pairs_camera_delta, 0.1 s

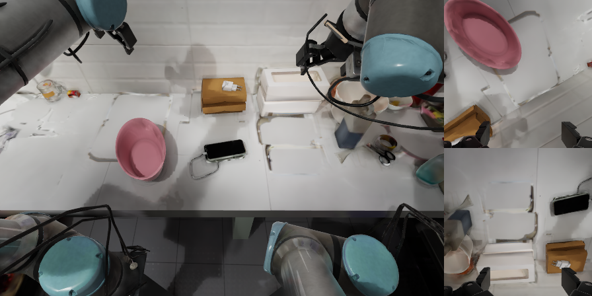R 234 -178 561, 1 15 99, -100 -3 1, 88. L -283 -279 642, -4 23 97, -87 -49 8, 88. Camera 755, 0 -61 -79

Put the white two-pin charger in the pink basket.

L: position x=+78 y=-40 z=+83 rotation rx=-4.0 ry=+3.7 rz=+20.5
